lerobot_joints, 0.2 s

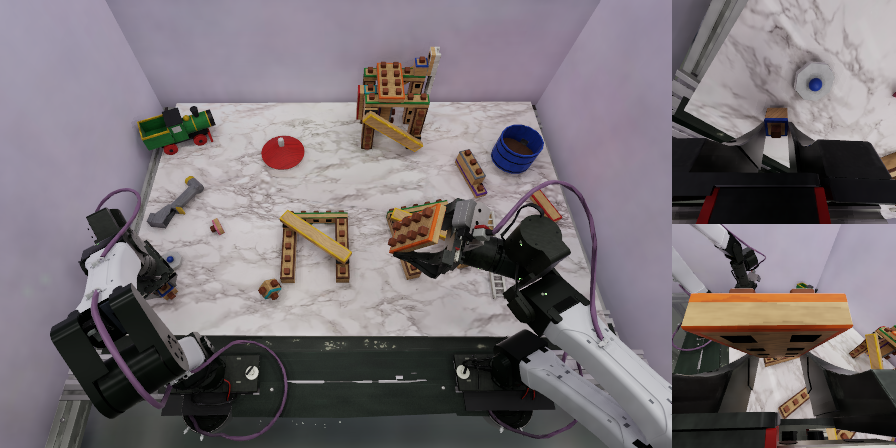R joints 26 40 26 15 -45 -8, 193 -81 252, 32 95 0, 94 -32 15, 63. L joints 34 74 39 -38 -3 -10, 182 432 31, 21 20 -96, 70 -71 1, 31. Camera -107 49 848, 48 -1 -88, -1 -100 0
{"right_j1.pos": 26.4, "right_j2.pos": 40.2, "right_j3.pos": 26.1, "right_j4.pos": 15.3, "right_j5.pos": -44.6, "right_j6.pos": -8.3, "right_grip.pos": 73, "left_j1.pos": 33.6, "left_j2.pos": 74.1, "left_j3.pos": 39.0, "left_j4.pos": -37.5, "left_j5.pos": -2.7, "left_j6.pos": -10.2, "left_grip.pos": 36}

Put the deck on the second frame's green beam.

{"right_j1.pos": 26.4, "right_j2.pos": 40.2, "right_j3.pos": 26.1, "right_j4.pos": 15.3, "right_j5.pos": -44.6, "right_j6.pos": -8.3, "right_grip.pos": 26, "left_j1.pos": 33.6, "left_j2.pos": 74.5, "left_j3.pos": 38.9, "left_j4.pos": -37.5, "left_j5.pos": -2.4, "left_j6.pos": -10.2, "left_grip.pos": 0}
